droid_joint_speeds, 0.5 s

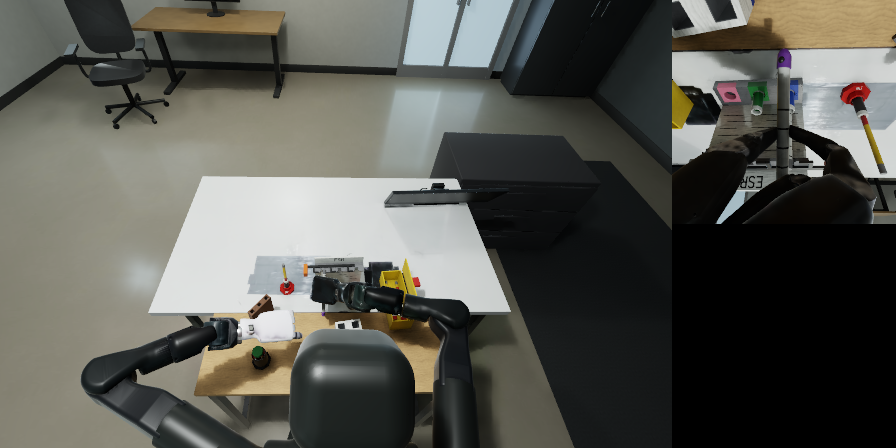R joints -84 -27 74 2 -38 -6 27, 482 70 174, 51 0 -86, -2 100 -1, 8, tips 5 103 174, 7 133 189, -8 97 125, -27 96 127, -46 98 126. L joints -74 80 -77 -33 32 -20 10, 308 150 243, 1 -34 -94, 1 -94 34, 29, tips 37 97 157, 40 150 167, 39 104 106, 57 107 99, 74 111 95. Camera -47 37 1144, 66 0 -75, 3 -100 3

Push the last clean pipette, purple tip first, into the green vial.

[0.18, -0.09, 0.18, -0.07, -0.78, 0.30, -0.25, 0.99, 0.000, 0.000, 0.000, 0.000, 0.000, 0.000, 0.000, 0.000, 0.000, 0.000, 0.000, 0.000, 0.000, 0.000, 0.000, 0.00, 0.00, 0.00, 0.00, 0.00, 0.00, 0.00, 0.63, 0.000, 0.000, 0.000, 0.000, 0.000, 0.000, 0.000, 0.000, 0.000, 0.000, 0.000, 0.000, 0.000, 0.000, 0.000]
